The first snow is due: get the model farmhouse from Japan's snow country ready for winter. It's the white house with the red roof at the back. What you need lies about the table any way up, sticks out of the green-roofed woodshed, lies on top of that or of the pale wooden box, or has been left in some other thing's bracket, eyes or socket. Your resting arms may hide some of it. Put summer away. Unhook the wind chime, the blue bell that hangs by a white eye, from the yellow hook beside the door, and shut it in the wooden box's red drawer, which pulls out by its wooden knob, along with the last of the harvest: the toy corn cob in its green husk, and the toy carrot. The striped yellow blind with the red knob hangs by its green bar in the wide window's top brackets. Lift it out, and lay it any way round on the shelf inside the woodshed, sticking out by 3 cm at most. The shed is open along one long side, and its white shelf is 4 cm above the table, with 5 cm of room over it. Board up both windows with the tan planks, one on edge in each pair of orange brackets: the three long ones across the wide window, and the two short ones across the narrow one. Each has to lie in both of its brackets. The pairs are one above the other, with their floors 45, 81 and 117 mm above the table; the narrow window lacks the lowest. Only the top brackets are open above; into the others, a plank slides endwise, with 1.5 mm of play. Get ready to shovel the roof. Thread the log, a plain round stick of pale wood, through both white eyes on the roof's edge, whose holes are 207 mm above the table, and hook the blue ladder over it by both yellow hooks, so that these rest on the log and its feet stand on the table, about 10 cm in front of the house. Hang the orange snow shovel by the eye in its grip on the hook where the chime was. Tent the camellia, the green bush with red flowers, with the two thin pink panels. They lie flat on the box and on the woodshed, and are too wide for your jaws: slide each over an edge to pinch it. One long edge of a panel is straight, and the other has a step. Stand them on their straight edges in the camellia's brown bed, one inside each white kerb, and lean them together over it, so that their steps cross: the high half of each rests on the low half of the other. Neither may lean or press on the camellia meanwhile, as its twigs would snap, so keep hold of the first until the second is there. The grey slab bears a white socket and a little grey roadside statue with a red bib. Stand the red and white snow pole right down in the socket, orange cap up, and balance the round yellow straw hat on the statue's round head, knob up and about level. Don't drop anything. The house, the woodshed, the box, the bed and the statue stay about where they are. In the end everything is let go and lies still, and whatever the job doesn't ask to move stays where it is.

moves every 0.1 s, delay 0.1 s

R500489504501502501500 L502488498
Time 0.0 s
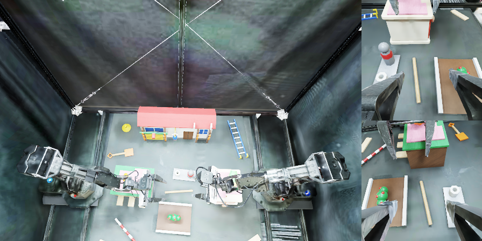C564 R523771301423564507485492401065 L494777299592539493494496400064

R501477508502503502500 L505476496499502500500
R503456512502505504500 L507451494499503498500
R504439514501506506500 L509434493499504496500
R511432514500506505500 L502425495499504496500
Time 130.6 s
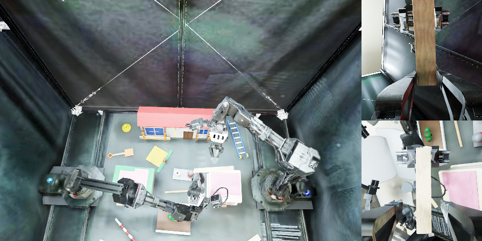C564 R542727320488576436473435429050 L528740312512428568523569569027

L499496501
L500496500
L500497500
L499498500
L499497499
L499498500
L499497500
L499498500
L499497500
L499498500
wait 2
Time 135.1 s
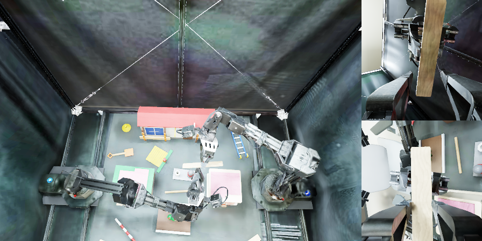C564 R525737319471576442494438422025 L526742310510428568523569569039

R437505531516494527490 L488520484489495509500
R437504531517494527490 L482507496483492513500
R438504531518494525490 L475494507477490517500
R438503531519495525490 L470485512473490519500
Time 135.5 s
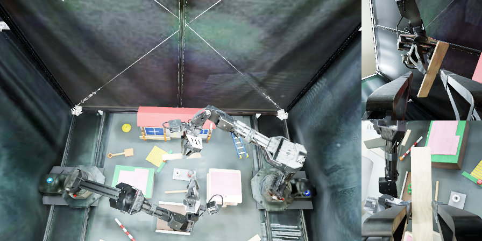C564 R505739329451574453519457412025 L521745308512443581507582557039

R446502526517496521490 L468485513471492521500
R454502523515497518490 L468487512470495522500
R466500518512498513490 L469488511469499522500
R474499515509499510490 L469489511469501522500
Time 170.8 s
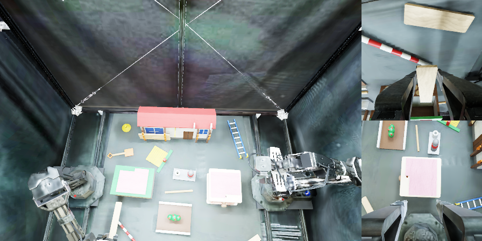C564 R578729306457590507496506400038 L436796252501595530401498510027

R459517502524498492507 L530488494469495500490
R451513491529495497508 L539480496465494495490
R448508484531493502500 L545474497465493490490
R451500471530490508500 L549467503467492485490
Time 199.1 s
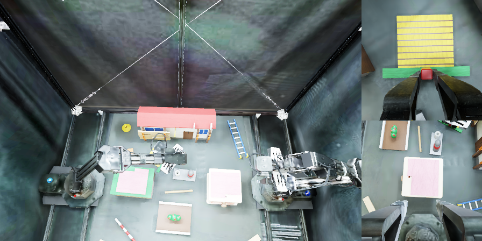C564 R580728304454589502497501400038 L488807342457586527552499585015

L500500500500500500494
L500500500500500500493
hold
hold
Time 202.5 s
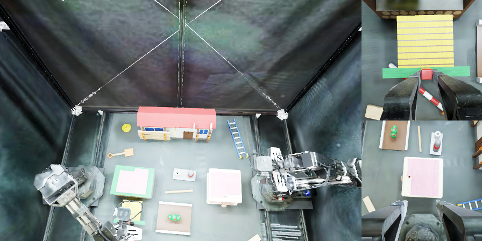C564 R580728304454589502497501400038 L451792269505587549600499492015

L495509500
L497505499
L498504499
L498504499
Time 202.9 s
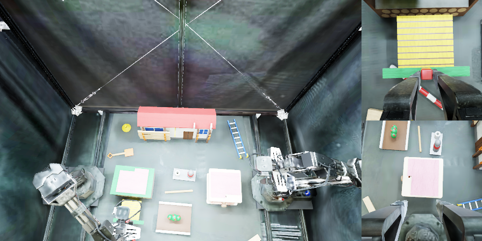C564 R580728304454589502497501400038 L450793269506587549600499491015

L498504499
L498504499
L498504500
L499504501
L500503501
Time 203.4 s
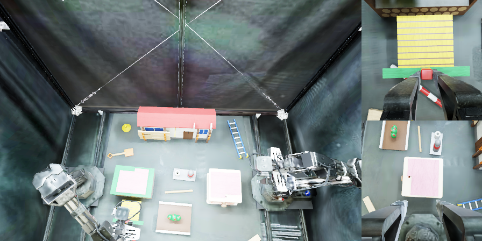C564 R580728304454589502497501400038 L450794269506587549600499490015

hold
hold
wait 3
L501500509
L502501518
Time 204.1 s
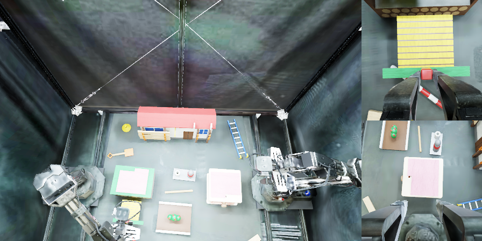C564 R580728304454589502497501400038 L450794269506586550599499490015

L503500527
L504498530500499499490
L504498531
L503498531
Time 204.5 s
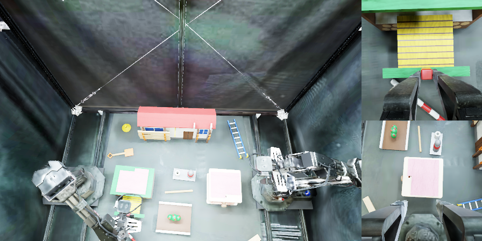C564 R580728304454589502497501400038 L451795279505586551600500491015

L503498530
L503499529
L503498524
L502499519
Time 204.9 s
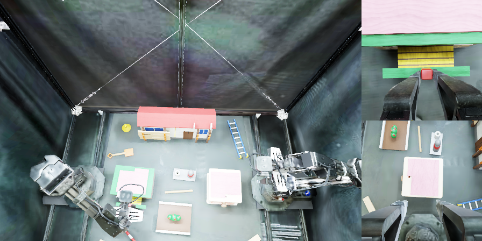C564 R580728304454589502497501400038 L452795288505586551600500491015

L502500514
L501502512
L501502510
L501503509
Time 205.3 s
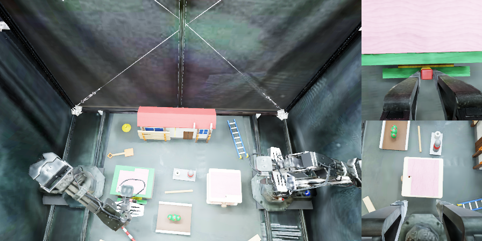C564 R580728304454589502497501400038 L452796292505586551600499491015

L501501506
L501500504
L500499503
L501499502
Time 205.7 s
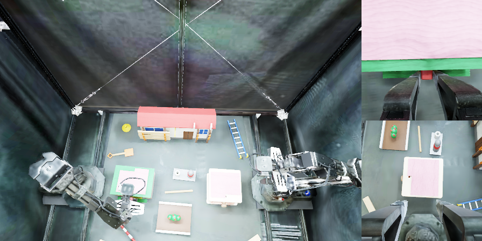C564 R580728304454589502497501400038 L452797293506586551600499490015

L501499502
L500500503
L500499502
hold
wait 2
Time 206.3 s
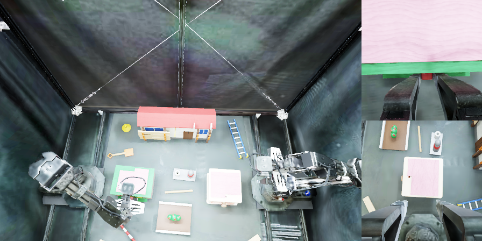C564 R580728304454589502497501400038 L452797294506586551600499491015

hold
L500500500501500500514
L500500500501500500513
L500500500501500500510
hold
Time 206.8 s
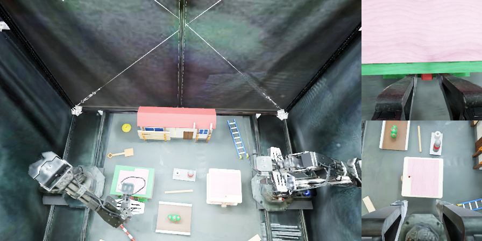C564 R580728304454589502497501400038 L452797294506586551600499491027

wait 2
L499493495
L499485491
L498479483499503501500
L498475477497506502500
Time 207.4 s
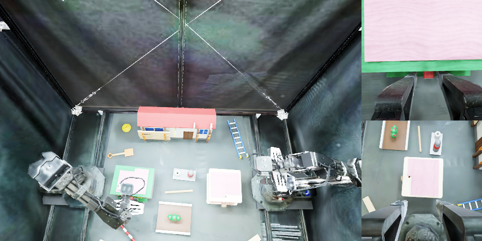C564 R580728304454589502497501400038 L451793292504585552600501490027

L494485472494515507506
L491495469492523510506
L489502467490529512507
L488505465489531512505
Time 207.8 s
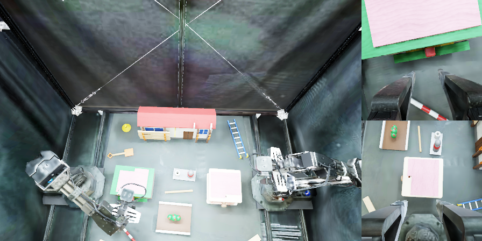C564 R580728304454589502497501400038 L448791284506589545593512466034

L486506464489532512507
L485507464490532512505
L483507465490533511507
L483508465490533511505
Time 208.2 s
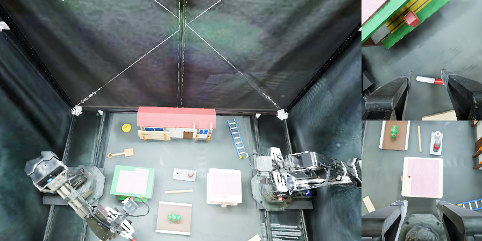C564 R580728304454589502497501400038 L444793272507595532569518430042

L483509466490533510508
L483509465490533510506
L482510465491533509508
L482510465491533508505
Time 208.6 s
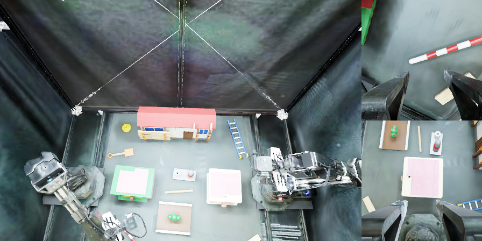C564 R580728304454589502497501400038 L438796261506598519532516407052

L482509464490534507500
L483509463490534506500
L485508466490530505500
L487507469491526504500
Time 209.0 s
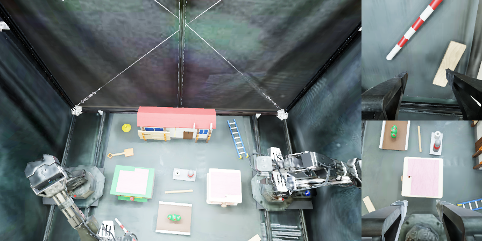C564 R580728304454589502497501400038 L432800250503600507489507401054

L491504475493518502500
L494502480494513501500
L497500486496507500500
L500499490497503500500
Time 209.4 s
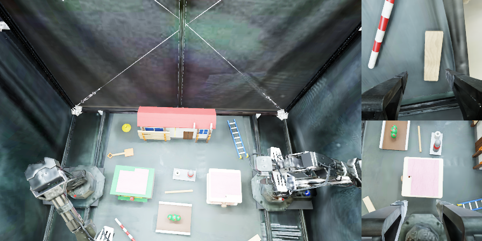C564 R580728304454589502497501400038 L429801245501600501472502404054

L501498492
L502498492
L501498492
L501498492
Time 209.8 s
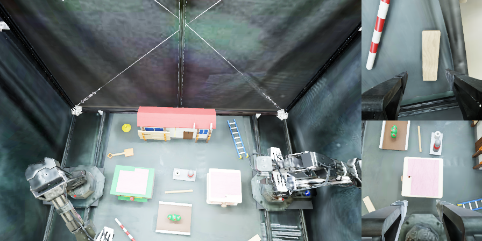C564 R580728304454589502497501400038 L429801244501600501471501404054

L501498494
L500499497
hold
hold
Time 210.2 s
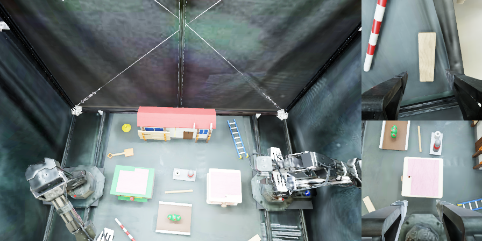C564 R580728304454589502497501400038 L429801243501600499471500404054

hold
L500509499
L499517498499501500500
L499521499
L497522503
L497519504
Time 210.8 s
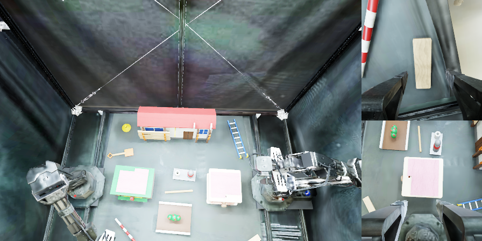C564 R580728304454589502497501400038 L430806241502600497470498405054

L497517505
L497513505
L497511505
L496508506502501501495
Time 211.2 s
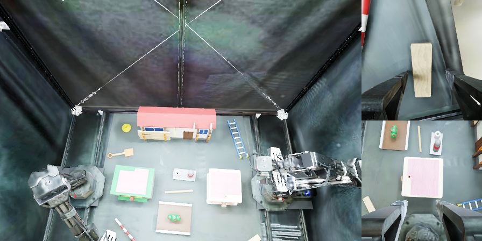C564 R580728304454589502497501400038 L430810240502600497470498405054

L496505506502501501495
L496504506502500501490
L497503506502500501490
L497503506502500501490
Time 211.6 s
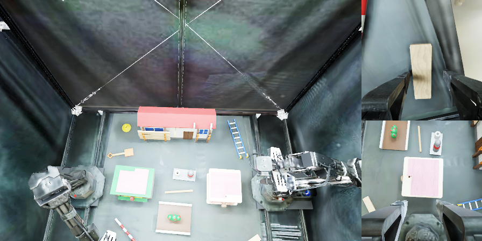C564 R580728304454589502497501400038 L430810240502600497469498405043

L497503506501500501490
L498502505501500501490
L498502504501500501490
L497502503501500500490
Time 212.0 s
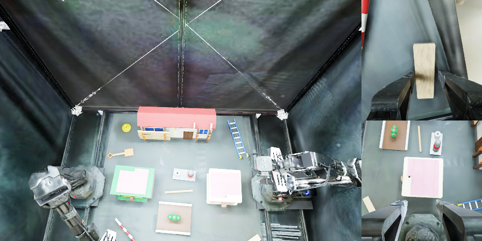C564 R580728304454589502497501400038 L430811241501600498469499405029

L498502502500499500490
L498502502501500500490
L499501501500500500495
L499501501500500500495
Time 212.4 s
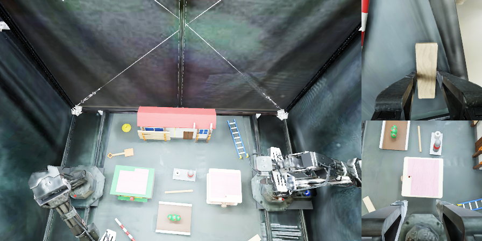C564 R580728304454589502497501400038 L430811241501600498469499405027

L498502502501500501495
L498502502501499501505
L499502501
L499502502
L499502502
L499502502
L499502502
L499502502
L499502502
L499502502
L499502502
L499502502
L499502502
R494508507504502499500 L499495502
R489516515509505498500 L498489502
R480526526519507499500 L499478502
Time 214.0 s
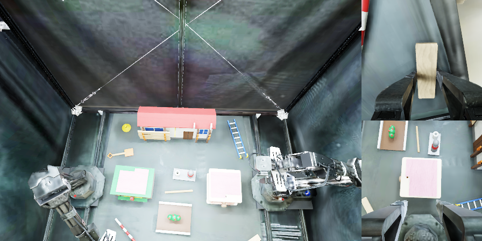C564 R579730307455589508494505400038 L429810242500600500469500405027

R472531532526507501500 L502468498
R465527530531503506500 L512465501496497497500
R461520526533499509500 L520466506494494496500
R459511513532493513500 L537470517492487494500
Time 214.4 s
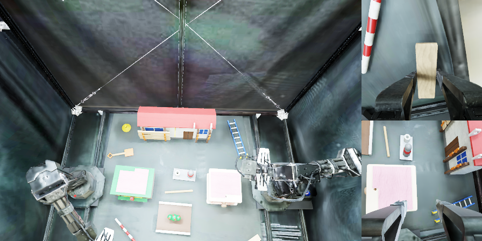C564 R568739317453579538487537408038 L430802244500600499471499404027

R458505503531489515500 L550473527490483493500
R460500488528483517500 L557476534490480491500
R461498477525479517500 L558478537490479490500
R459499467522474514500 L557478537491480490500
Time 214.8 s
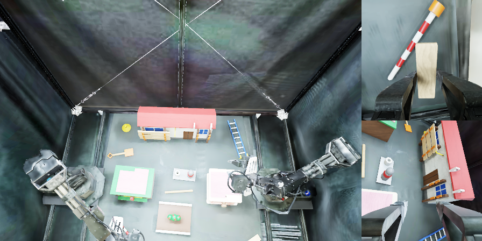C564 R554741314433553551492563423038 L447794254510599490492490401027

R457501463520472511500 L557478538491480490500
R454507463518470506500 L558477538491479489500
R451511463516469503500 L559475537492479488500
R449518471514469498500 L561472536492480486500
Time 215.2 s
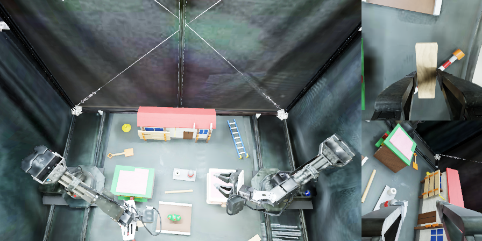C564 R540743302415539535509577437038 L463790267521597486512483402027

R448523477513470495500 L562471536493480486500
R451528485511469493500 L563472537494480486500
R453528488508468494500 L562474538495479486500
R460526495504468496500 L555477534496481487500
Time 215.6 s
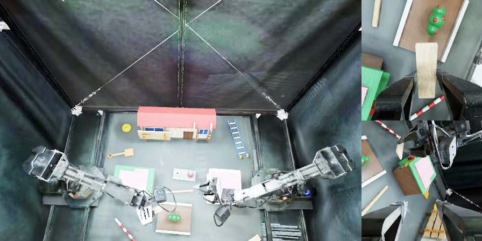C564 R520756293410544503540584463038 L484783281539591486534472410027

R466526500502467497500 L548479530497484489500
R477521507499467501500 L537482523499489491500
R486518512496467503500 L529485518499492493500
R495508515492472506500 L519488511500495495500
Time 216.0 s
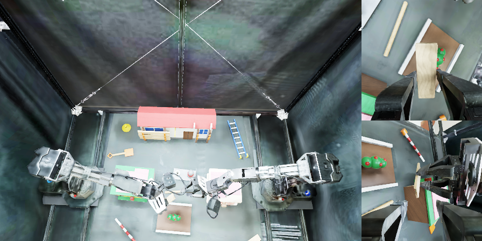C564 R512768294418548468554583485038 L496779288549587491544466417027

R501501516491477508500 L513490507500497496500
R504495513492484508500 L509491504500499497500
R504492511493489507500 L508491503500499497500
R501490506496494505500 L508491503500499497500
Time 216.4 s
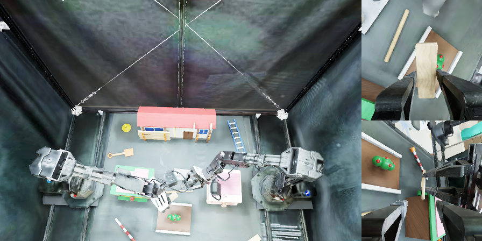C564 R513771299426539445552585489038 L497779289550586491545466418027

R499491503498498503500 L507492503500499497500
R498491502 L506494503
R498491502 L504496503
R498490502 L502497502
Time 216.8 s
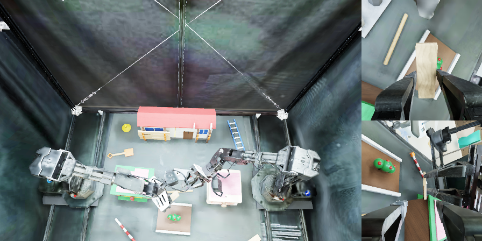C564 R513771299427537443551585489038 L499777290551585492545465418027

R498491502
R498492502
R499493501
R499494501
